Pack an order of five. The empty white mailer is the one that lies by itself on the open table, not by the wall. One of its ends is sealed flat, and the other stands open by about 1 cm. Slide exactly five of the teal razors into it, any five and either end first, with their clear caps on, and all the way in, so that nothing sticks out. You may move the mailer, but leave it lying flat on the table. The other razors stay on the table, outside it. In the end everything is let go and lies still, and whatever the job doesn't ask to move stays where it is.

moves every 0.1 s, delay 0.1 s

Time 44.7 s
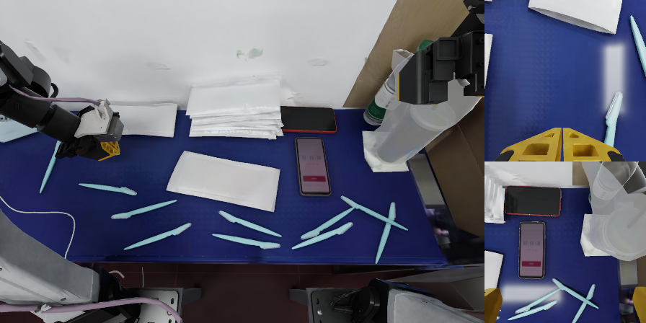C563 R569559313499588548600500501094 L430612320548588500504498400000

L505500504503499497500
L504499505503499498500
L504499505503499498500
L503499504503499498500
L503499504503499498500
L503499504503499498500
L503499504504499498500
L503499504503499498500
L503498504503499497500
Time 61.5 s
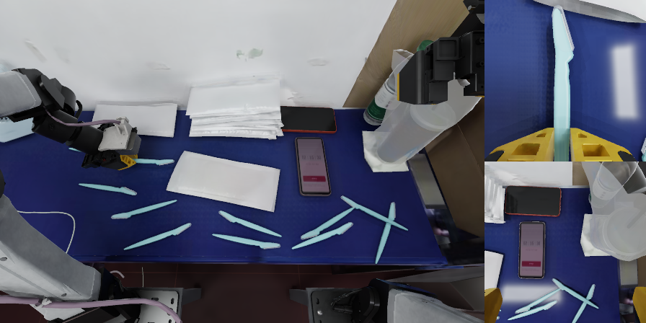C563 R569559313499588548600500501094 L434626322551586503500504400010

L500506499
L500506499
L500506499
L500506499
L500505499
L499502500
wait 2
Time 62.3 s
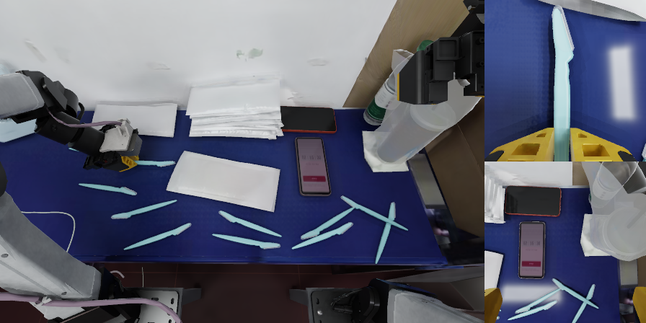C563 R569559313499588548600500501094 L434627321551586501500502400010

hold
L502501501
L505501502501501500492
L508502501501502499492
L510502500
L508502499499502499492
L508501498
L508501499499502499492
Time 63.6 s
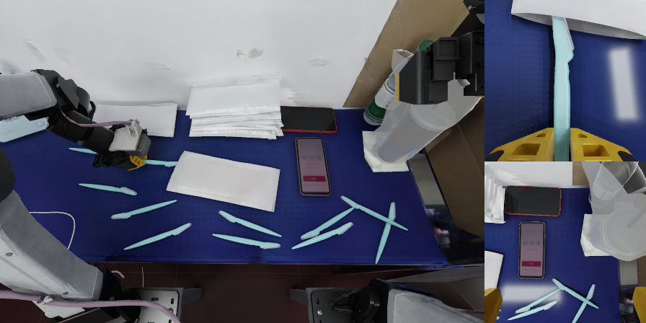C563 R569559313499588548600500501094 L439628322553585500495503400010

L502501497499500499492
L502501497
L501501498
L501501498
L501501498
L501501499
L501501499
L501501499
L501501499
L501501499
L501501498
L501501498
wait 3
L508502500500502499492
L515504501500504499492
L522505500499506498492
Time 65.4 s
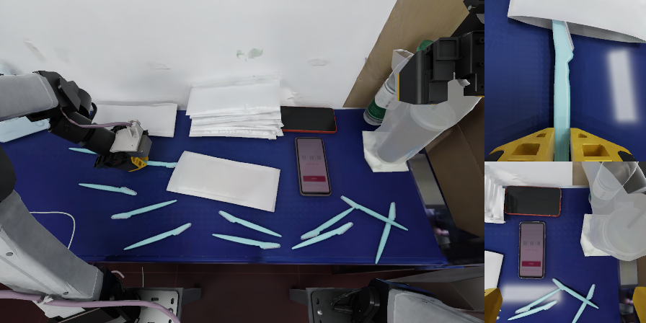C563 R569559313499588548600500501094 L441628322553585498494502400010

L525505499499506498492
L528503499499506498492
L530501500499506499492
L528500500499506500492
L525500500499505500492
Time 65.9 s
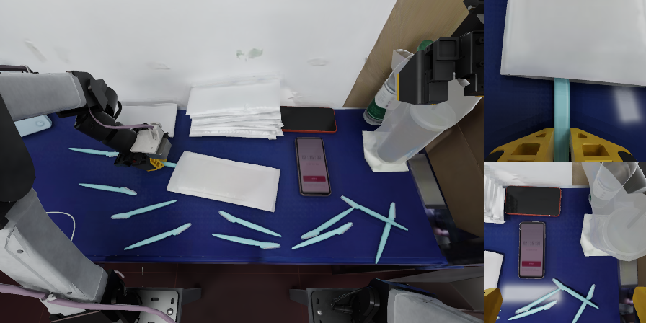C563 R569559313499588548600500501094 L452630322554584492482502402010

L514500500
L506500501
L500500501499498500528
L499500501499498500528
L500500501499498500519
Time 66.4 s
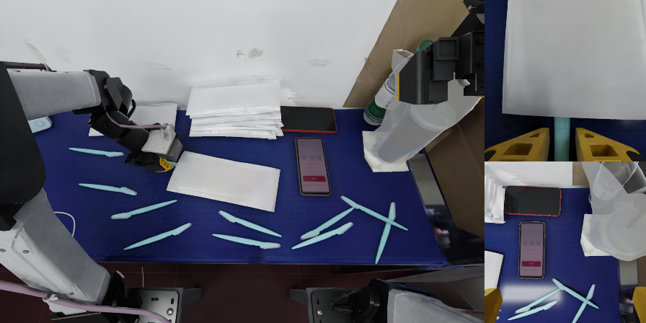C563 R569559313499588548600500501094 L457630322554583490478502402027

hold
hold
hold
L496488501496494500500
L492475502492489501500
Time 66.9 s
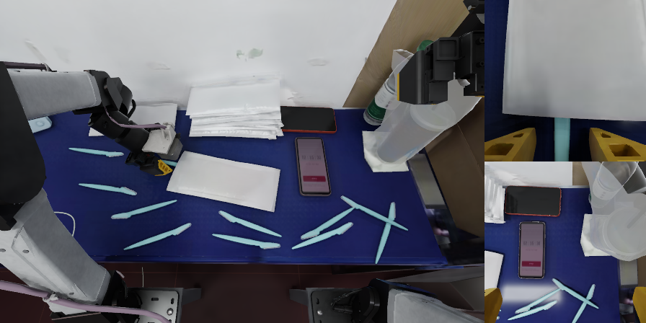C563 R569559313499588548600500501094 L457630322554583490479501402036

L489462506490485501500
L487454513491481502500
L488465513483466505500
L492477511474452509500
L495484507465441511500
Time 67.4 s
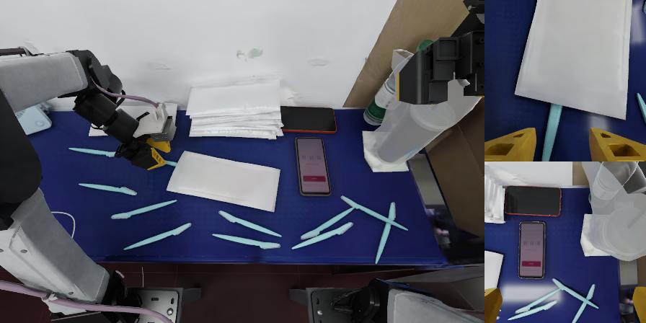C563 R569559313499588548600500501094 L455621322556582485503480402036

L496486506461435512500
L495486506459432513500
L495486506458430513500
L481485508468445507500
L466485509478460501500
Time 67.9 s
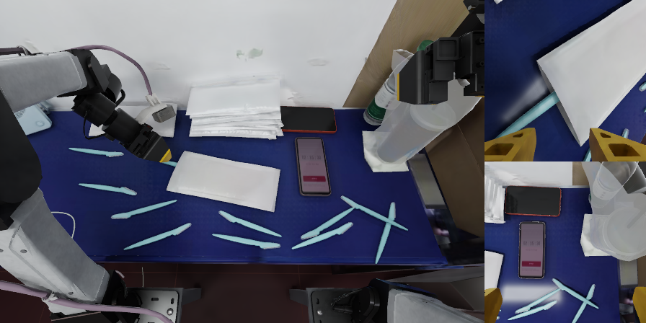C563 R569559313499588548600500501094 L454621322555582485569445452036

L467486511490476499500
L467494511494484496500
L470497508495488495500
L472497509497490494500
L478496508499493497500
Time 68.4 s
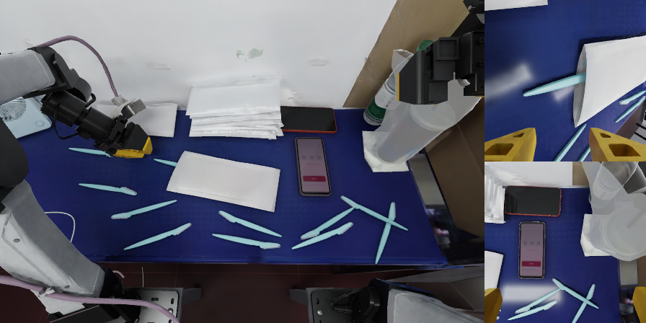C563 R569559313499588548600500501094 L441619323562577488576436488036

L490500508502497498500
L498504507503499498500
L501506507502500498500
L501508505
L501506503
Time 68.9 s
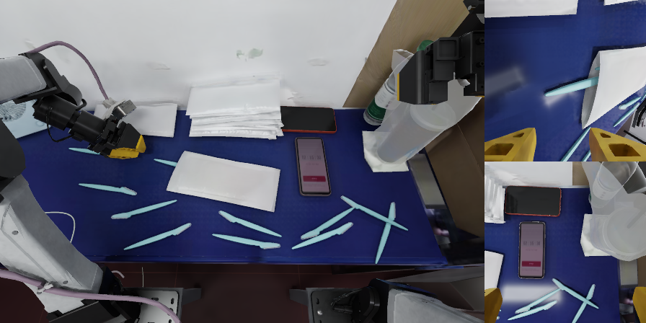C563 R569559313499588548600500501094 L438622325566575491574433494036

L502505503501500499500
L504506501
L504506500
L504506499
L504505500500500499500
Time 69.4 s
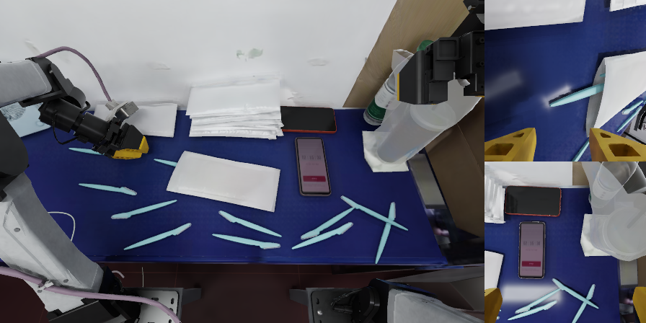C563 R569559313499588548600500501094 L439624326567574493574433493036

L503504500
L502502499
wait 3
L501497500501501500500
L500494501502501501500
L504499500
L508504499503501502500
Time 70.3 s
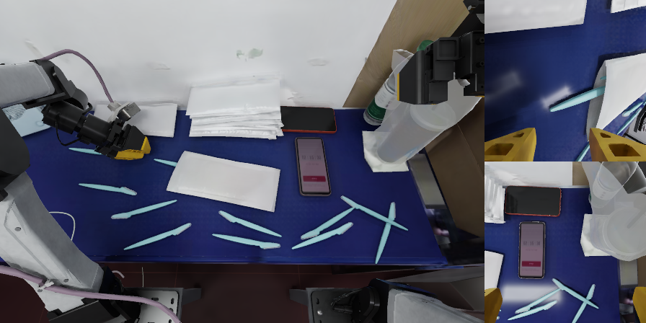C563 R569559313499588548600500501094 L440625326568573493573432493036

L510506498502501502500
L509502498
L507498500
L507498500
L512498497502501502500
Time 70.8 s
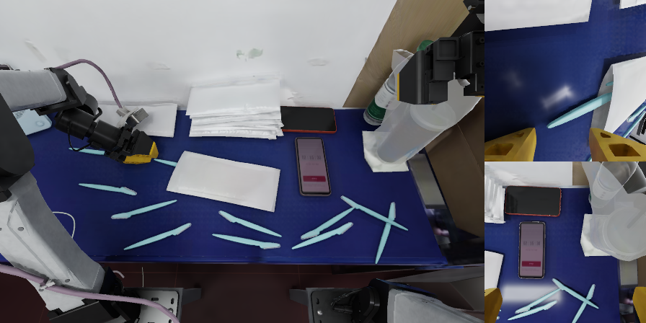C563 R569559313499588548600500501094 L443629325568573493573432493036

L517498495502502502500
L519498493
L518498493500502501500
L500500500500500500500
L500500500500500500500
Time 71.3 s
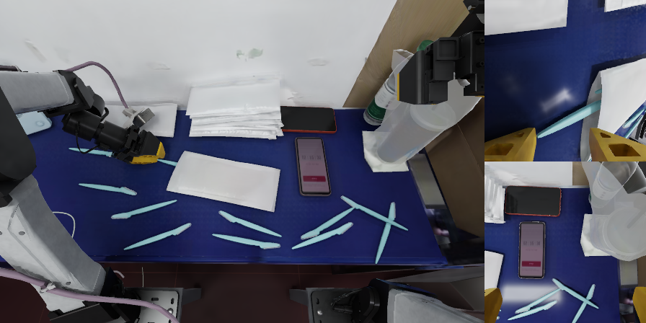C563 R569559313499588548600500501094 L448629325569572494572431492036

L496500503
L497500502
L491493503501500502500
L479477502500501504500
L468461500499502507500
L464461504503502508500
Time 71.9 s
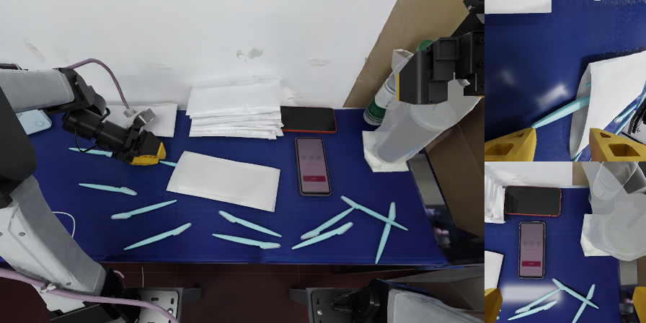C563 R569559313499588548600500501094 L448625323569571490571430496036

L473475505506503508500
L484486503506503506500
L490488502505503505500
L491488503505502504500
L491488503505502504500
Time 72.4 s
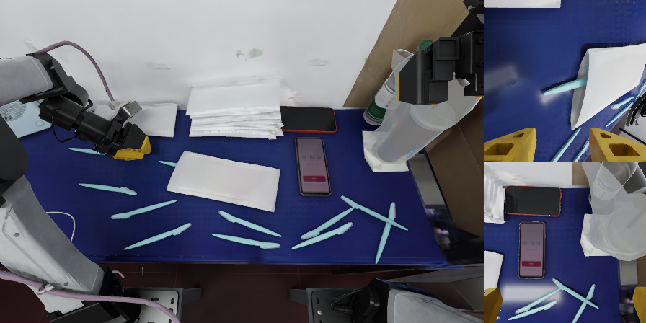C563 R569559313499588548600500501094 L442620324567573489574432496036

L491488504505502504500
L491488504505502504500
L492488504505501504500
L492488504505501504500
L492488503505501504500
L492488503505501503500
L492488503505501503500
L492488503505501504500
L492488503505501504500
L496494504505501502500
L499499505505501502500
L501503505504500501500
L502505502
L503504501
L503503501501500499500
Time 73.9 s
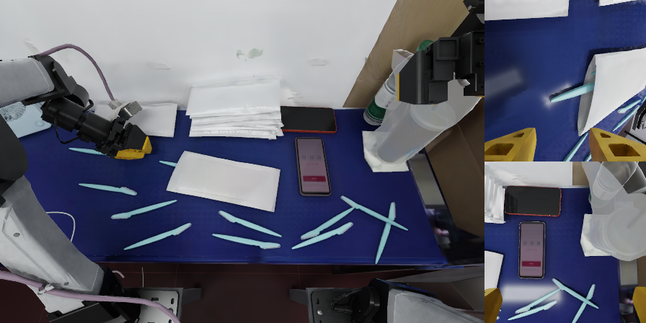C563 R569559313499588548600500501094 L441622325566575492574434493036

L504503501
L504505501500500498500
L504505500
L504505500
L503505501
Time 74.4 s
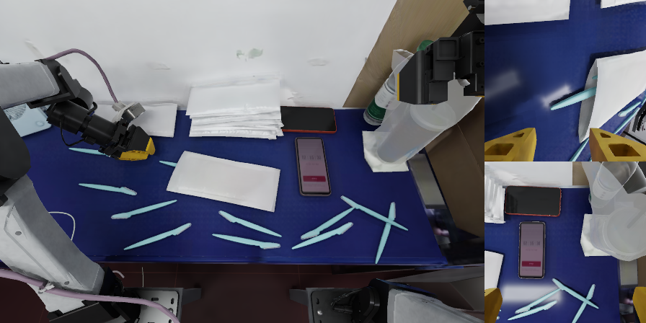C563 R569559313499588548600500501094 L443624325567574492573432493036

L503503501
L502502500
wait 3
L500496501501500500500
L499493501503500501500
L502497500503500501500
L505501497503500502500
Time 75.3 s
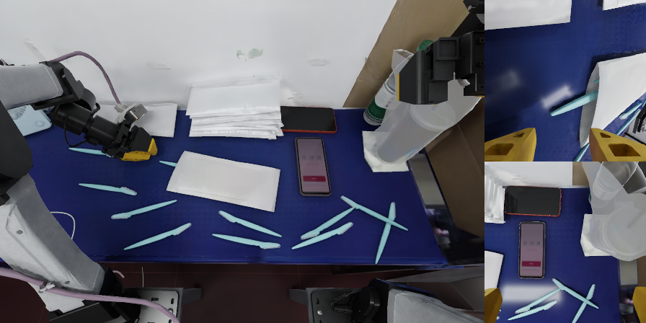C563 R569559313499588548600500501094 L444626325568573492573432493036

L507501497503500502500
L507498497503500501500
L506493500504500501500
L505494500503500502500
L507495499503501502500
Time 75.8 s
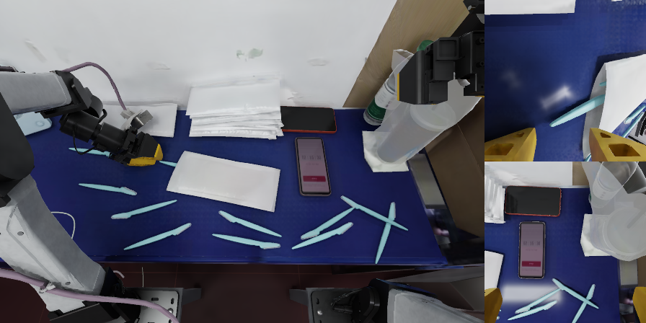C563 R569559313499588548600500501094 L446629324568573493573432493036

L508495499503501502500
L509495497502501502500
L511495497501501503500
L512495496501501501500
L512494496
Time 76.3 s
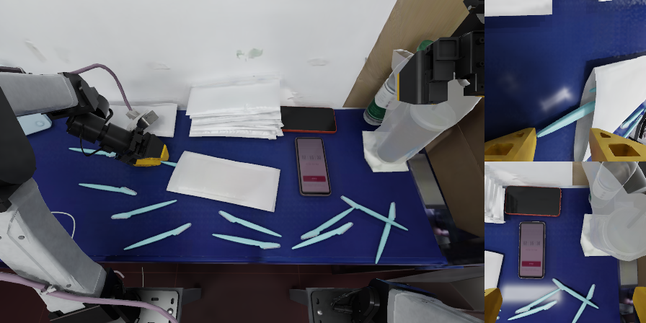C563 R569559313499588548600500501094 L450629323568573494572431492036

L512494496501500499500
L512493496501500497500
L513492496501501496500
L514492496501501495500
L515492496501501495500
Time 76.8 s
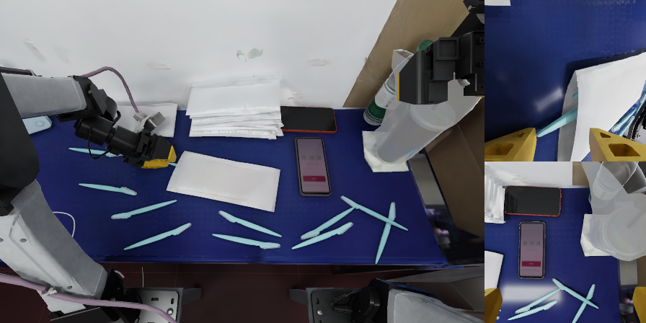C563 R569559313499588548600500501094 L455628322571570493569428493036

L515492497501501495500
L514492497501500497500
L512493498
L508494498
L507494498
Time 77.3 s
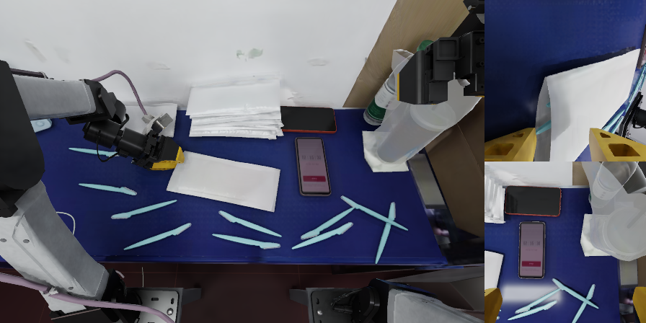C563 R569559313499588548600500501094 L461628321576565492565424493036

L507494498
L506494498
L504494498
L501494499
L501496498501501502500
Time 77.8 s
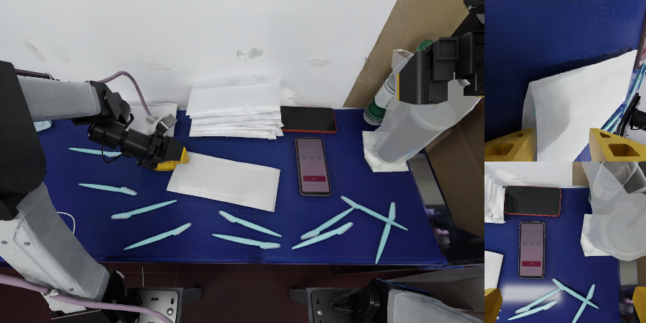C563 R569559313499588548600500501094 L463628321576565492564424494036

L501499497500501502500
L501499497
L500498497
L500499497
L500499497
L500499497
L500499497
L500498497
L500498497
L499499498
L498499499
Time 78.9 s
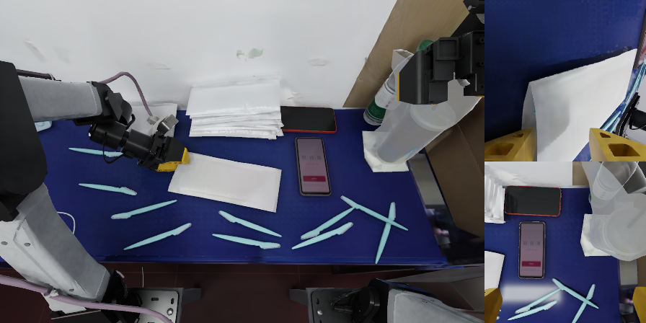C563 R569559313499588548600500501094 L464628320576564492564423494036

L498499499
L498499499
L498499499
L489498504502501503500
L480496510504501505500
L476496512504501505500
L475494513505501503500
L489483506508505499500
L503473498510510496500
L507461497515514496500
